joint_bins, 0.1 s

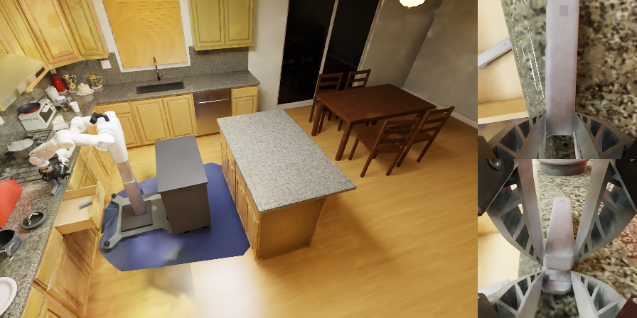R joints -3 -78 -25 -77 83 3 13, 446 256 7, 12 86 -50, 99 -14 0, 27. L joints 138 61 -109 -86 128 -6 58, 450 268 34, 0 1 -100, 99 -16 0, 24. Camera -608 2021 1444, -22 -74 -64, -96 28 0

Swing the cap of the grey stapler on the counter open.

128 128 128 128 129 130 129 0 128 128 128 128 128 129 129 47
